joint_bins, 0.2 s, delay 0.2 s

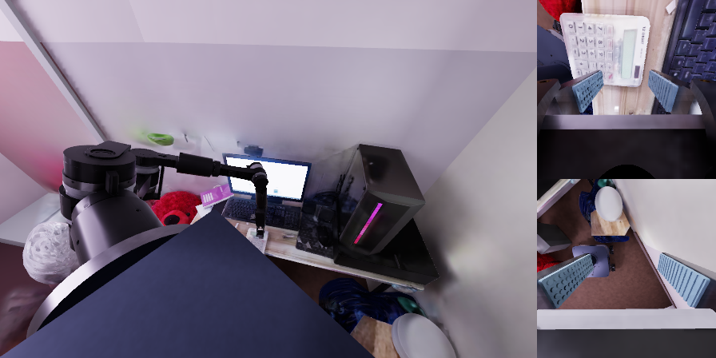R joints 32 5 -104 100 121 21, 352 -492 500, 1 -2 -100, 0 -100 2, 84. L joints 28 32 -86 105 -65 24, 433 394 65, 0 1 -100, 82 57 0, 65. Torso joints 378. Base. Head 43 43. Camera 94 42 867, 55 50 -67, 68 -74 0

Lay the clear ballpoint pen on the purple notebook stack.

128 128 128 128 128 128 255 122 170 169 125 123 123 130 128 128 128 128 128 128
